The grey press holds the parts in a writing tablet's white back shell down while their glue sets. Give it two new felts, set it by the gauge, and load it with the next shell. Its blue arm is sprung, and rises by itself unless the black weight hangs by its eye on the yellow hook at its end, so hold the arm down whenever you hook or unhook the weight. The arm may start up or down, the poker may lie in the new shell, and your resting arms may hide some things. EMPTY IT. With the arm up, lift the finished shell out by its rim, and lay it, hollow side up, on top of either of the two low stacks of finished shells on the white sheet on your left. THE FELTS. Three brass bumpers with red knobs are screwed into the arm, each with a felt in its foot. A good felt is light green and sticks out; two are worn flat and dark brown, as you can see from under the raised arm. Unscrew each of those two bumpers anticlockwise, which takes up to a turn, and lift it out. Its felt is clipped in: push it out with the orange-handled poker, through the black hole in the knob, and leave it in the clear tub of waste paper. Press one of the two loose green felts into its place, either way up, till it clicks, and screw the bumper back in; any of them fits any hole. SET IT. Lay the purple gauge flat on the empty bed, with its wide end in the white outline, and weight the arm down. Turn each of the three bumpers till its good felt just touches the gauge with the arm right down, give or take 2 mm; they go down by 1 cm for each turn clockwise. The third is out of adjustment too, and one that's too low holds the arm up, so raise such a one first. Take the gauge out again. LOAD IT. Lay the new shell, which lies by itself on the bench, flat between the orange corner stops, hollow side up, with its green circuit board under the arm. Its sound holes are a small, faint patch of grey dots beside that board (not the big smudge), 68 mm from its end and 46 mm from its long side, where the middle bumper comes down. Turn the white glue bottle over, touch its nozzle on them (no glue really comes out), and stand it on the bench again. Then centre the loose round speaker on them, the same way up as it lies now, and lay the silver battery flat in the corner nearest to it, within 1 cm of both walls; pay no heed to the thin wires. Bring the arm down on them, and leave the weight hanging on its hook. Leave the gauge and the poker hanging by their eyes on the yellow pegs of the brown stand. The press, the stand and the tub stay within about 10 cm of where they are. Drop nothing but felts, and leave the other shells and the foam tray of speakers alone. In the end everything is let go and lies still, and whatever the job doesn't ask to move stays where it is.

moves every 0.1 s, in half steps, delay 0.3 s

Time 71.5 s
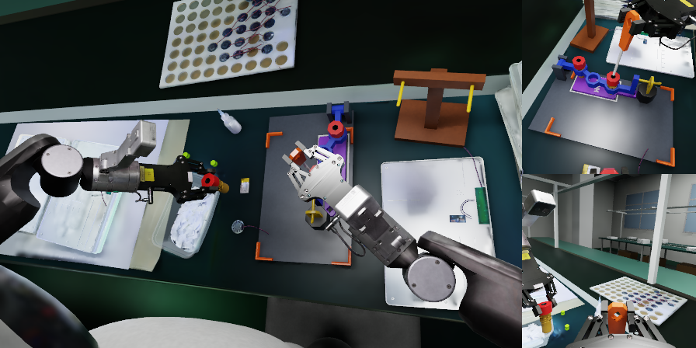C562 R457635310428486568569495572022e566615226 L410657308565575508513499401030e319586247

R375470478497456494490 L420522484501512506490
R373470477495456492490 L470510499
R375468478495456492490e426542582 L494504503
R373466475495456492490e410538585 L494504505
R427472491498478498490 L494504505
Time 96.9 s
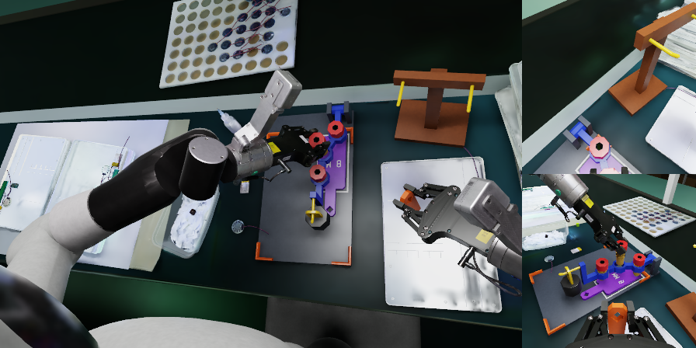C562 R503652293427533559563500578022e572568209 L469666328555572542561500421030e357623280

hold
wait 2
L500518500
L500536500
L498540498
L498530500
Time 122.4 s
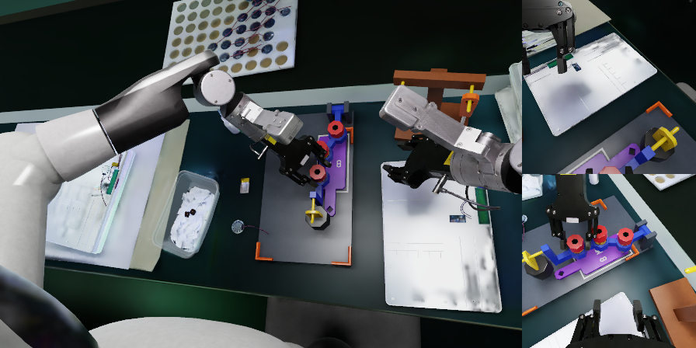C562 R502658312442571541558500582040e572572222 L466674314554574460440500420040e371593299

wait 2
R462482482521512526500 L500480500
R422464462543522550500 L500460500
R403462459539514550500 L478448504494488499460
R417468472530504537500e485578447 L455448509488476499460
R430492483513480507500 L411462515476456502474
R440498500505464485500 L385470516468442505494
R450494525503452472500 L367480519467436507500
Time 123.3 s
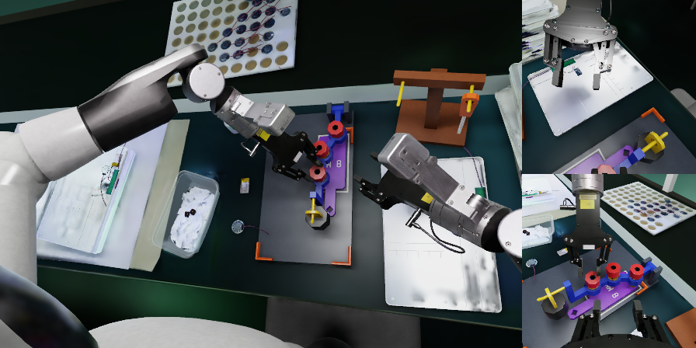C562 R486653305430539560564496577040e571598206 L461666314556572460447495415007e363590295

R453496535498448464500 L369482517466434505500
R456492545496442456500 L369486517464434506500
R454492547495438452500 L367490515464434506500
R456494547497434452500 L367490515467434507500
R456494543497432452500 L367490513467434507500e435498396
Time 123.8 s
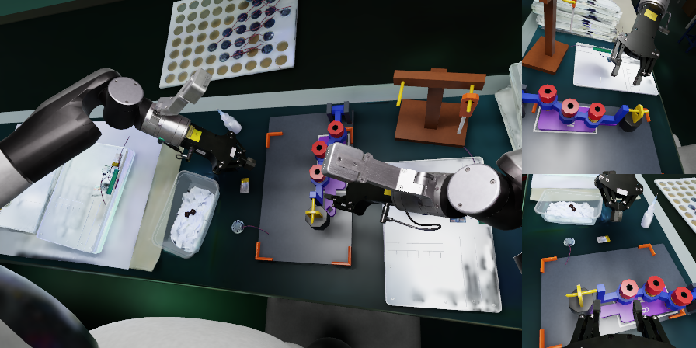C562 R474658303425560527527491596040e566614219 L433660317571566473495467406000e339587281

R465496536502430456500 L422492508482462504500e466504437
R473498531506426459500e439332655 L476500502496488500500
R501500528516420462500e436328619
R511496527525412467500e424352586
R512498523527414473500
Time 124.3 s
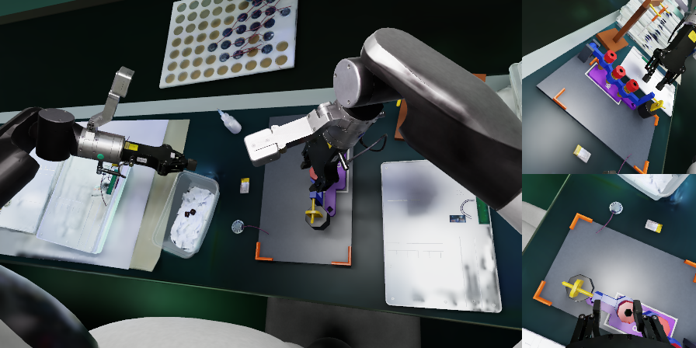C562 R464661309452586483463497593040e550610261 L406658320576565492538446425000e323586260

R508500517528414479500
R503502510529414485500
R503502508529414491500
R498504502526412497500e488460503
R500506500524412498500e496462498
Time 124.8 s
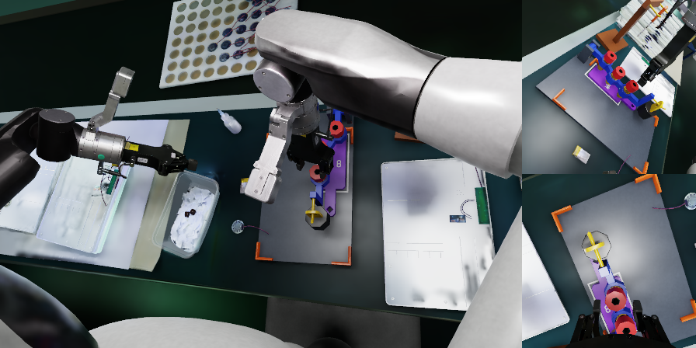C562 R465663313491598482407498537040e535582279 L406658320576565492538446425000e323586260

R506502503516414498500
R502504500504414500500
R502506502500422500500
R500506500500432500500e492490503
R498508498498438502500e476432502
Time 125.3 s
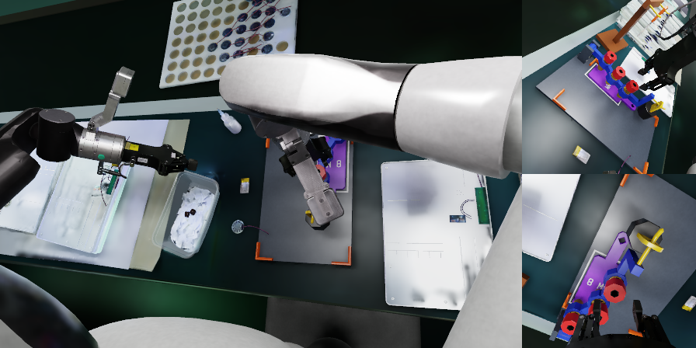C562 R465664314500600500410500456040e533576280 L406658320576565492538446425000e323586260

R506502503502436498500
R510500501500422496500e472432499
R514502497499410494500e464424498
R516504494499390492500e451410493
R521504492499372490500e447410491
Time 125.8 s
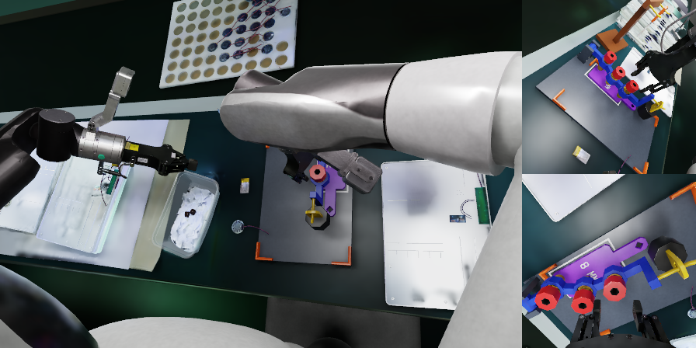C562 R464666315497600501445499417040e530572281 L406658320576565492538446425000e323586260

R531502489497402486500e459432492
R537498486496442484500e475460494
R516496500501488494500
hold
hold
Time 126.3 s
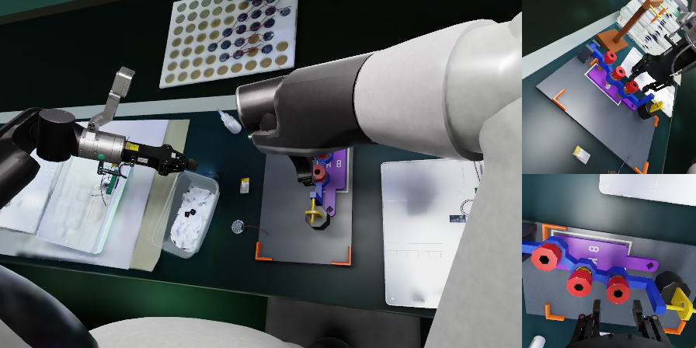C562 R465667314499600500511500401040e523559280 L406658320576565492538446425000e323586260

hold
R500502502500474500500
R500504500500446500500
R502504500500436498500
R502504500500434498500
R502504502502432498500
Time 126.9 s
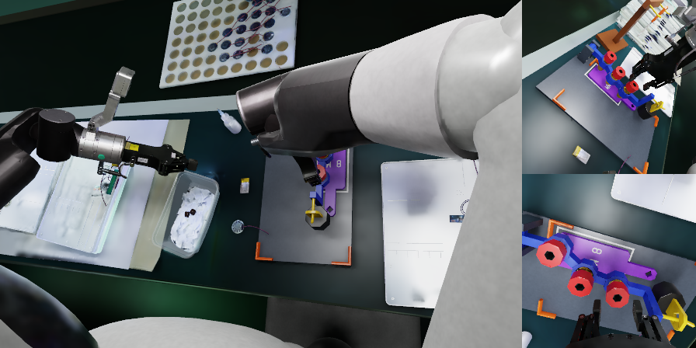C562 R465667314499600500525500403040e521557279 L406658320576565492538446425000e323586260

R502504504502432500500
R502502502500462500500
R502500502500492498500e486490497
R500510504e482492502
R500520504
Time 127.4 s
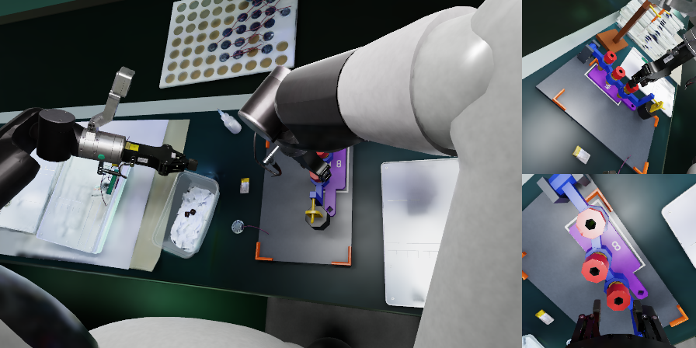C562 R465669314499600500575501434040e518554279 L406658320576565492538446425000e323586260

R500526502
R500528502
R500516502500502500461
R500506502500502500461
R500500504500500500472
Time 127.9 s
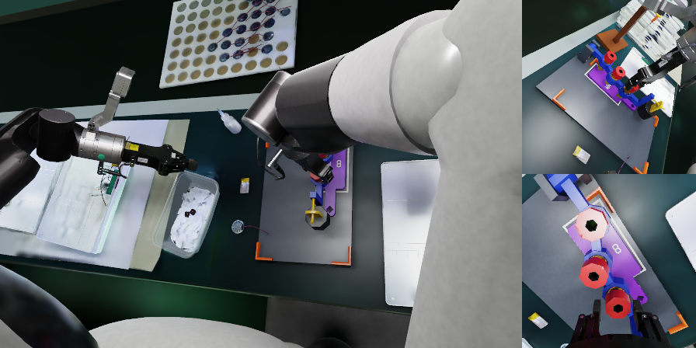C562 R465673314500600500577500436040e515554280 L406658320576565492538446425000e323586260

R500500504500500500472
R500500504502500500472
R500500504502544500490
R500500504500586500490
R500502504500592500490
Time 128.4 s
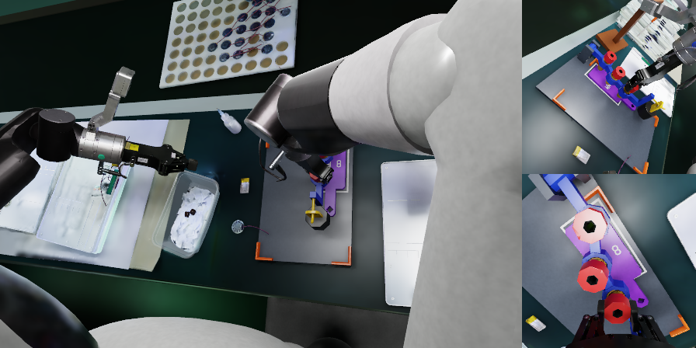C562 R465674314500600499577500436030e516556281 L406658320576565492538446425000e323586260

R500502502500590500490
R500502502500582502490
R500502504500574502490e541554504
R500502502500568500490e537554504
R500502502500564502490
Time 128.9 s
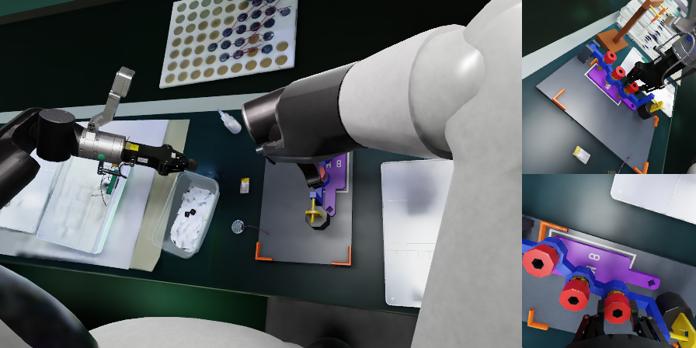C562 R465674314500600500506500400030e520563282 L406658320576565492538446425000e323586260

R500502502500558502490
R500502502498554502490e510520499
R500502502498550502490e490480501
R502500504502548498490
R500500502502548498490
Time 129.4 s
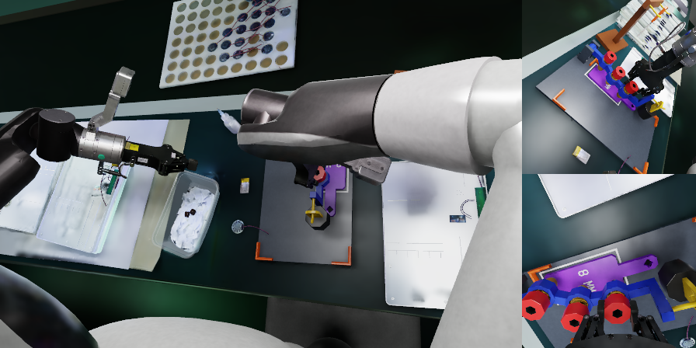C562 R465674314499600500455500411030e527574282 L406658320576565492538446425000e323586260

R500500502500546500490
R502500502500548500490
R502502502500550500490e488480499
R500500502502552498490
R500500502502554498490
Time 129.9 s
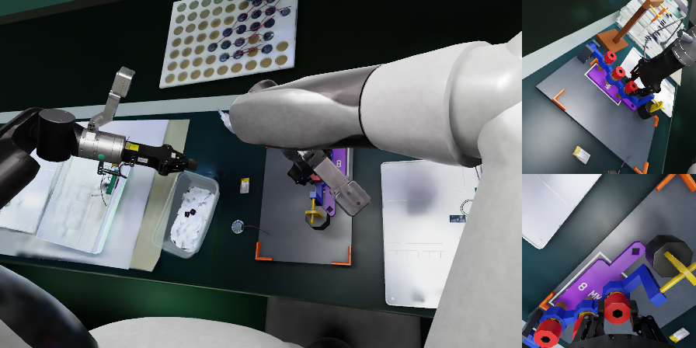C562 R465675314499600500419499441030e524568282 L406658320576565492538446425000e323586260

R500502502500558500490e510510499
R502502502500564500490e518518500
R500502500500574500490
R500502500500578500490
R500502500500584500490
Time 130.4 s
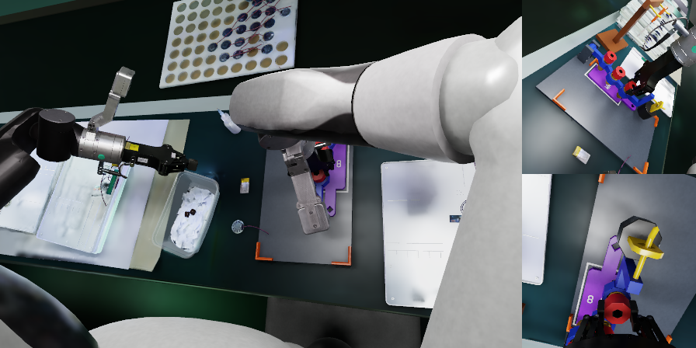C562 R465675314500600500401500489030e523566282 L406658320576565492538446425000e323586260

R500502502500592500490
R500502500500596502490e522532498
R500502500502598502490e526540497
R500502500500556502490
R500500500500512500490
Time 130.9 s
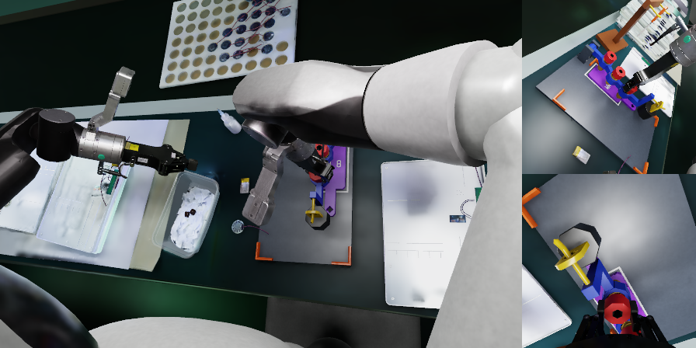C562 R465675314500600500423500564030e526569282 L406658320576565492538446425000e323586260

R500500502500500500514
R500500502500500500512
R500500502500500500510
hold
hold
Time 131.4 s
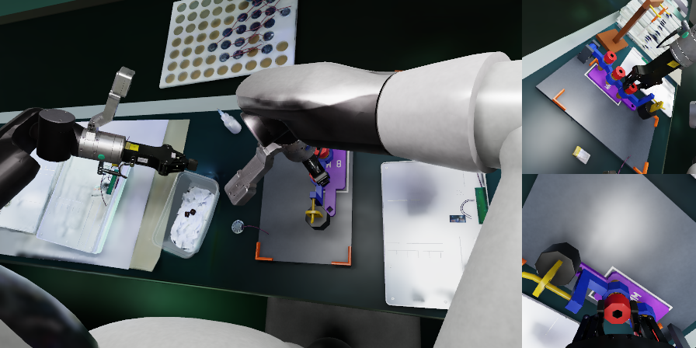C562 R465675314500600500448500586035e529574282 L406658320576565492538446425000e323586260

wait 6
R500478500
R500456500
R499450512502482502500
R504458524502464502500
R510472539502436500500
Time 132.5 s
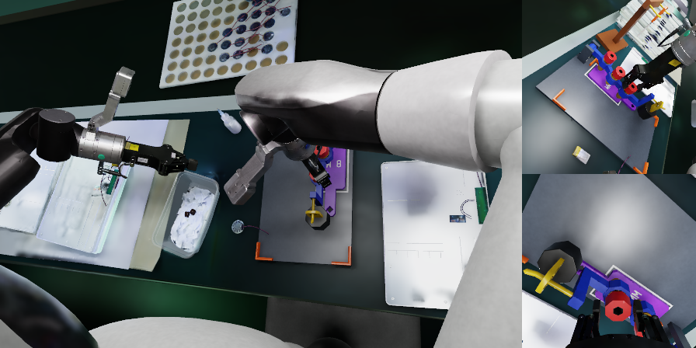C562 R466673314500600500448500586040e528573282 L406658320576565492538446425000e323586260

R513482549502412498500
R510492541502406498500
R507496533500406500500
R504500524500406500500
R504504518500408500500
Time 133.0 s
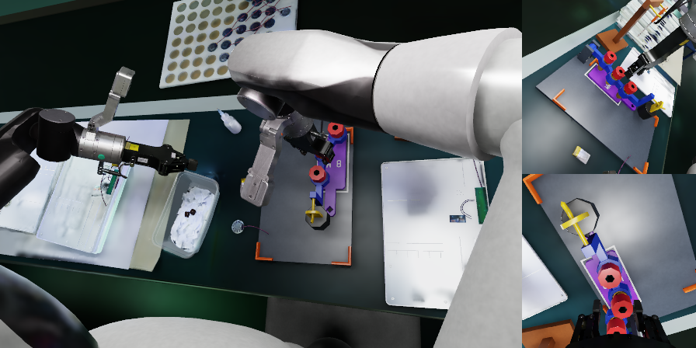C562 R467666322500600500410500544040e527568281 L406658320576565492538446425000e323586260

R501510506500408500500
R498512502500408500500
R498510496496450502500
R495506494496492504500
hold
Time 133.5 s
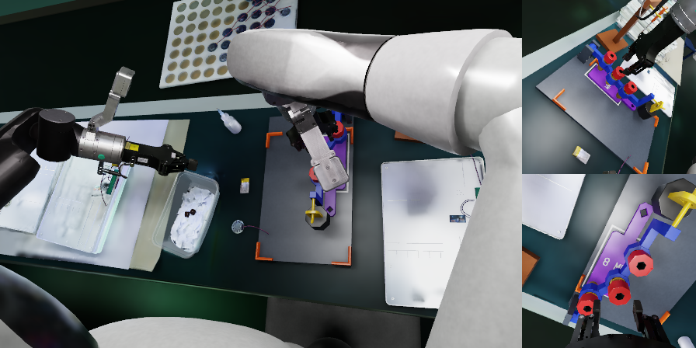C562 R468666327501600502410502456040e525570282 L406658320576565492538446425000e323586260

hold
R498500496
R498500496
hold
hold
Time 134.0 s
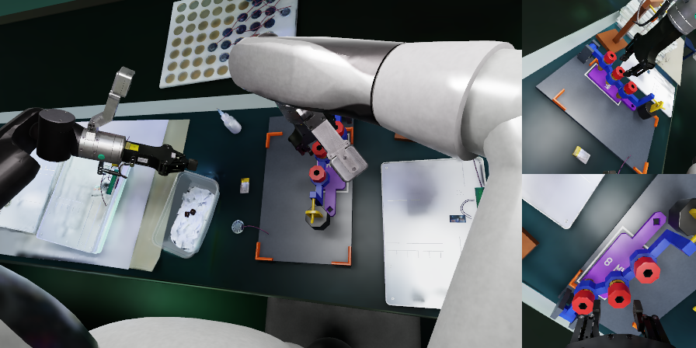C562 R468667327500600501417500445040e527574283 L406658320576565492538446425000e323586260

hold
R498508500500498500500
R498520500500494500500
R500536498
R500544498e486514505
R500530498498500500460e486500505
R504508502500500496460
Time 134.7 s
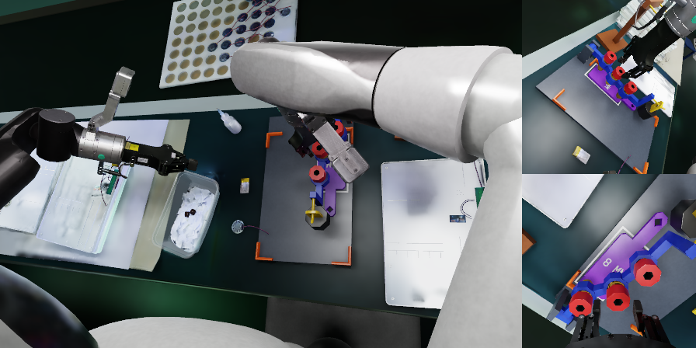C562 R468670327499600501418500443040e527576283 L406658320576565492538446425000e323586260

R500498504500500498471
R500498504502500500471
R500498502502500500471
R500498502502522500490
R500498504500544500490
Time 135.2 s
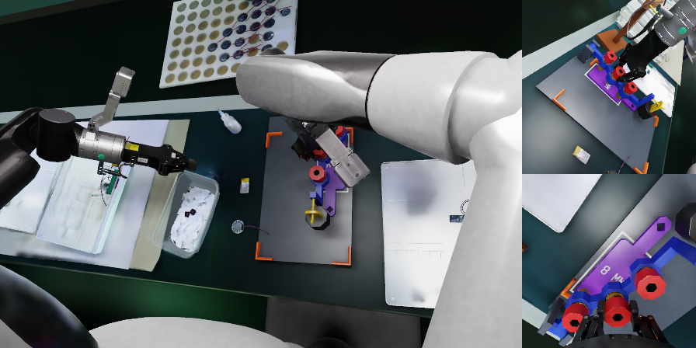C562 R467674326500600500418499442031e525577284 L406658320576565492538446425000e323586260

R502498504500550498490
R500500504502554498490
R500500502502560500490
R502500502502562500490
R502500502500570500490
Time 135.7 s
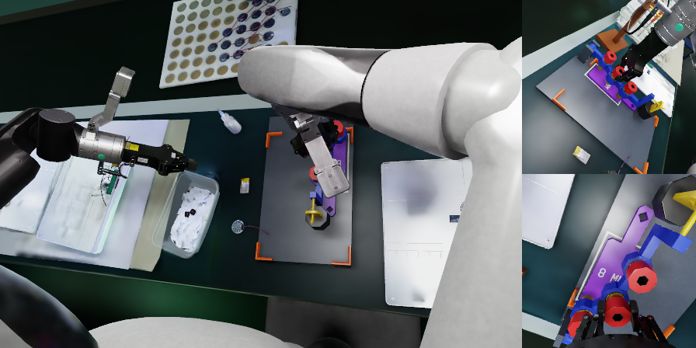C562 R467674326499600499404499471030e524574284 L406658320576565492538446425000e323586260

R502500502500576500490
R502500502500584500490
R502500502500590500490
R502500502500594500490
R502500502500594500490
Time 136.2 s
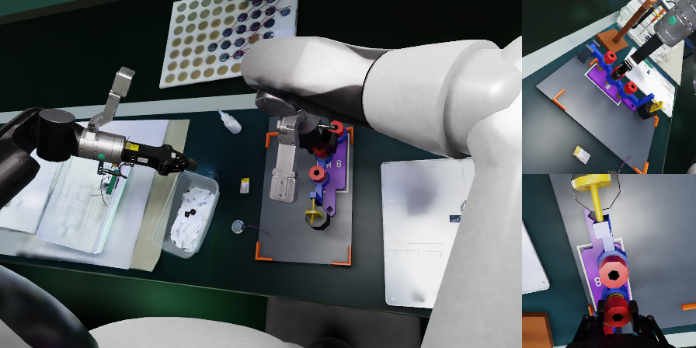C562 R467675326500600500407500536030e524573283 L406658320576565492538446425000e323586260

R502500500500590500490
R502500500500588500490
R502502500498582500490
R502502500498576500490
R502502500498568502490
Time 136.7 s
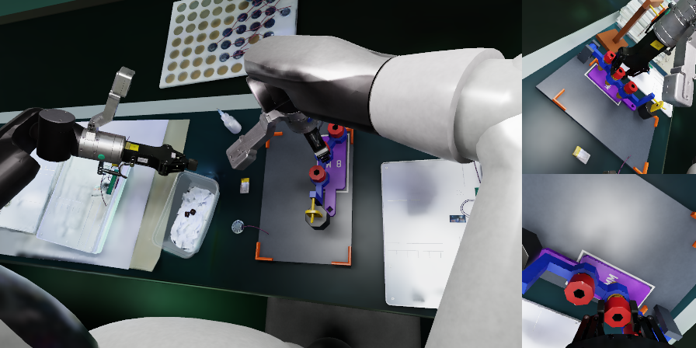C562 R467675326500600501476499597030e526578283 L406658320576565492538446425000e323586260

R502502498500562502490
R502502498498554500490
R502500498498546500490
R502498500500546498490
R502498500500548498490e484462504
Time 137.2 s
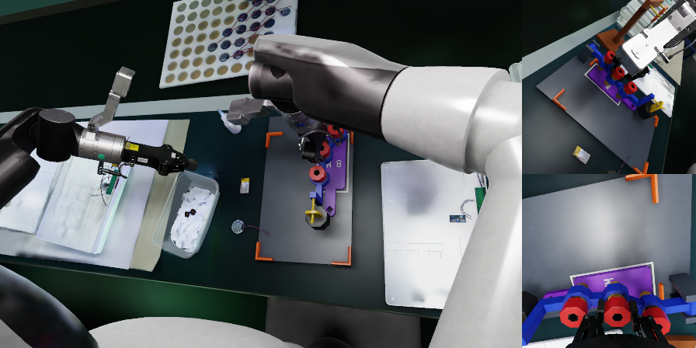C562 R468675327499600500532500595030e528585283 L406658320576565492538446425000e323586260

R502500498500550498490e488476501
R502500498500550498490
R502500498500550500490
R502500498498546500490e478460500
R502498498498524498490e480468502
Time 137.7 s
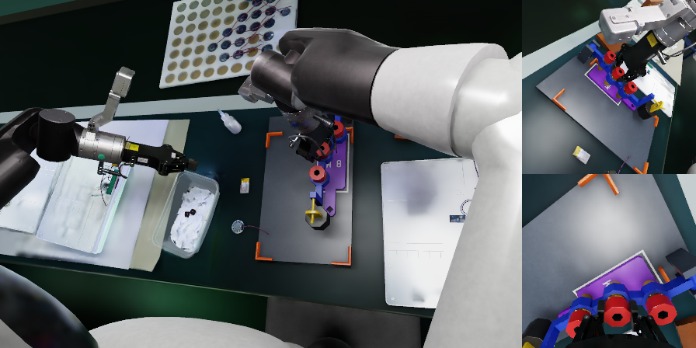C562 R468676327500600500570500572030e525576284 L406658320576565492538446425000e323586260

hold
R500500498500500500514
R500500498500500500512
R500498498500500500509
hold
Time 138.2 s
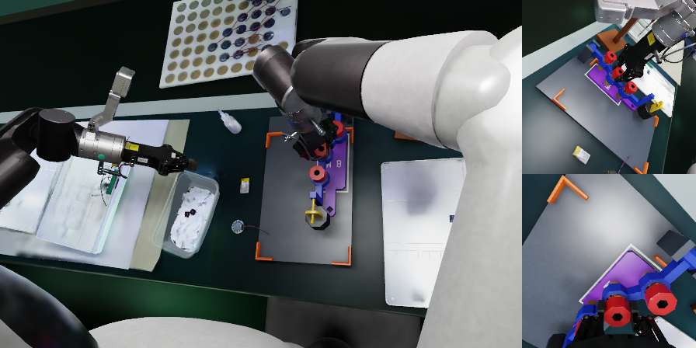C562 R468676327500600500583500556030e522572284 L406658320576565492538446425000e323586260

hold
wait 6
R500484500
R500466500
R502456496504486502500
R501458490508474503500
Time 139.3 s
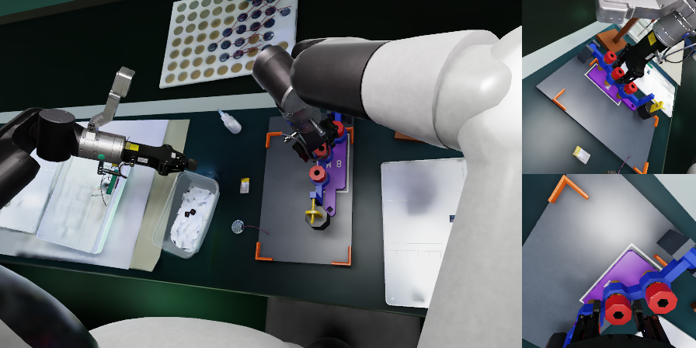C562 R468675326500600500583500556040e523571283 L406658320576565492538446425000e323586260

R501462472513452505505e544472476
R500466460517430506505e557476468
R503468451514424503500
R503470447510422501500
R501472446508420497500
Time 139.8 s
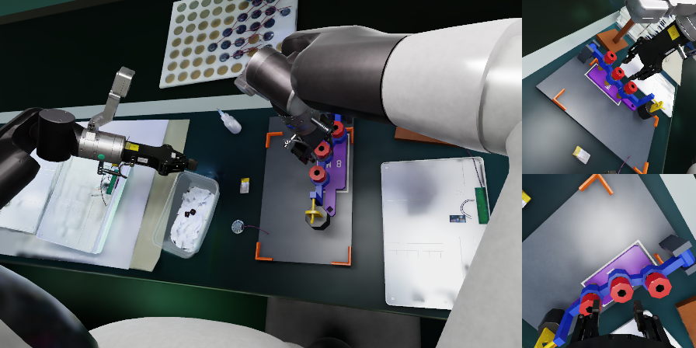C562 R468665322495600509559496581044e530565279 L406658320576565492538446425000e323586260

R503476447508420495500e501430470
R503482451507422493500e493436475 L548504495
R504486455507422491500 L596510492500502498500
R499492454505422489500 L619510482500506498500
R500494456503422490500 L617512484
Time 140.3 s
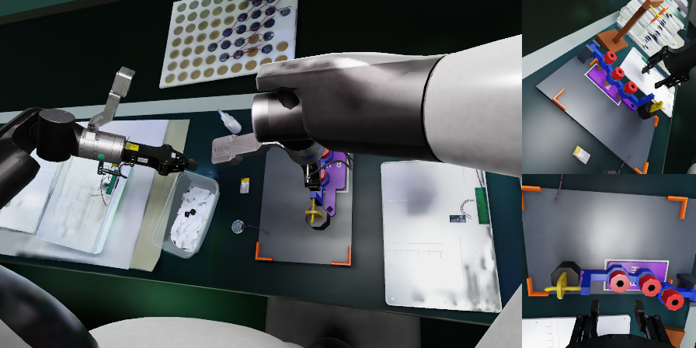C562 R468660309489599511490488599044e536555272 L409658321576565494540446426000e325587263

R500498456503422490500e502494496 L617510482
R500500460503424488500e504508502 L617510482
R490506461497424490500 L617512482e551546549
R489508467497422488500 L617514482e557552547
R486514485497424486500 L617520480
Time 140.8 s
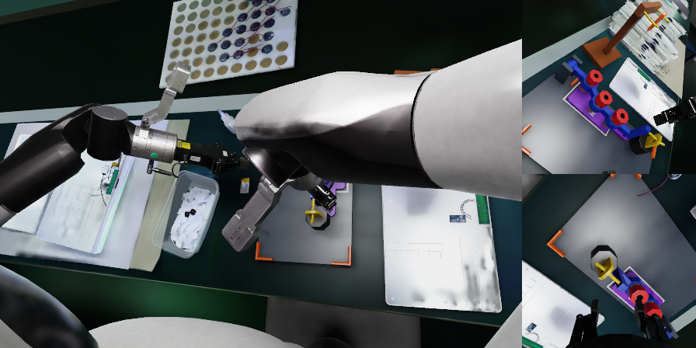C562 R467658299491599507430489571044e533548270 L436661318576564493538446425000e332591273

R482516500497424486500e463526534 L615526482
R486512503497456492500e482528526 L569514489
R490506499498492498500 L521502494
R498500504 L499500506
L498502504
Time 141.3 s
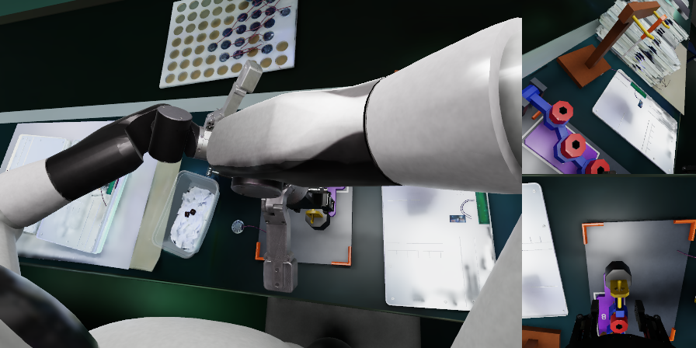C562 R464661293499600500401499511044e527549274 L464666314576564491537446425000e346601285

L498500504
L498500504
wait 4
R500532500 L500520502
R500564500 L498538502
R501556494 L499536494
R499534494e505536514 L501524494
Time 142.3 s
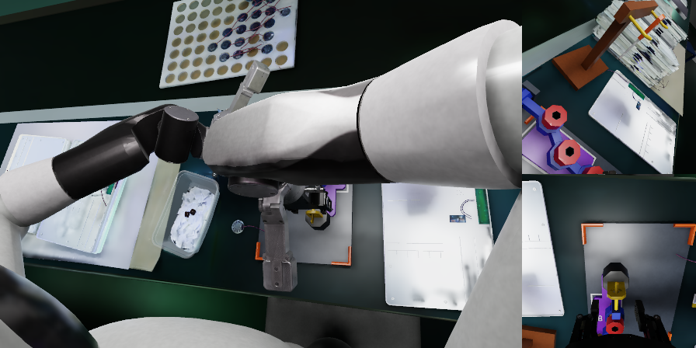C562 R463662294500600501400500509044e526552275 L465666315576564492537446424000e348602286

R500514498500500500460e511526507 L502512496
R500506496498500502460 L500508496
R500500500500500500469 L498508496
R500500500500500500476 L498508496
R500500500500500500476 L500508496
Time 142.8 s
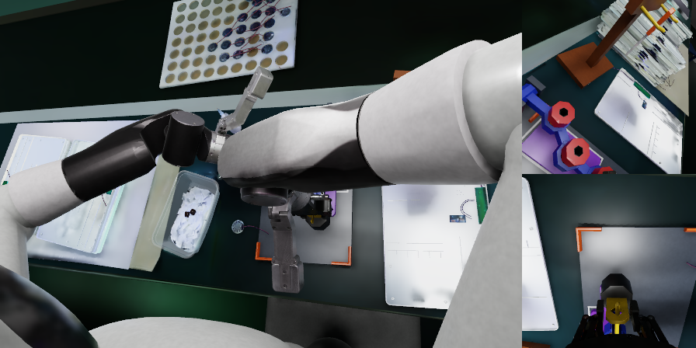C562 R463672293500600500400500509029e525558279 L466671315577564492537446425000e349604286

R500500500500500500476 L498506496
L498506496
L498506496
L498506496
L498506496
L498506496
L498506496
L498506496
L498506496
L498506496
L498506496
L498506496
L498506496
L498506496
L498506496
L498506496
L498506496
L498506496
R500494498 L498506496
R500490496 L498506496
R498488484 L498506496
R495490474 L498506496
R496492460e514504497 L498506496
R497492452e516506496 L498506496
R528488461 L498506496
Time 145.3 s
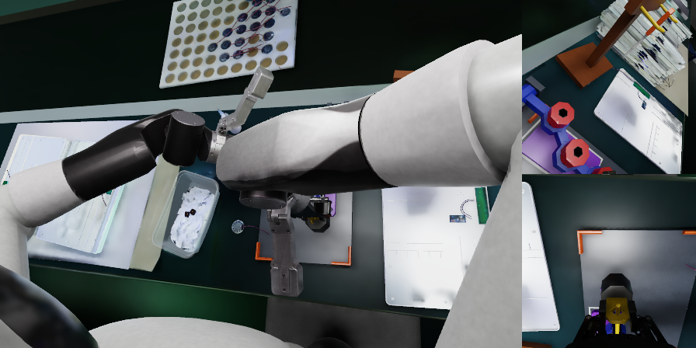C562 R463670290500600500400500509026e527558278 L466671315577564492537446424000e349604286

R560482478 L498506496
R584476496 L498506496
R590472497e600502432 L498506496
R554482501e568510455 L498506496
R512494501 L498506496
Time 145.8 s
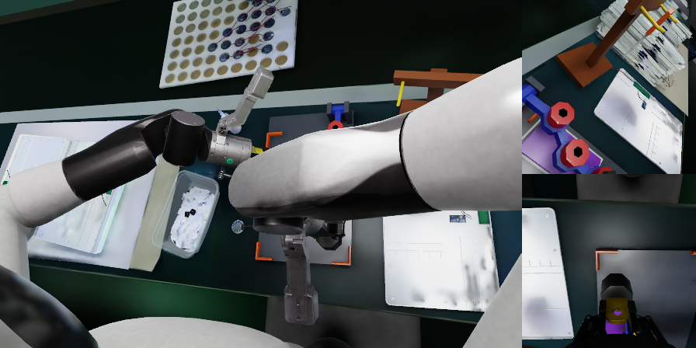C562 R471668283500600500400500509026e535557274 L466671315577564492537446424000e349604286

R498498500 L498506496
L498506496
L498506496
L498506496
L498506496
L498506496
L498506496
L498506496
L498506496
L498506496
L498506496
R512522483 L499466514
R524544463 L501424532
R526554459e530552495 L508398561
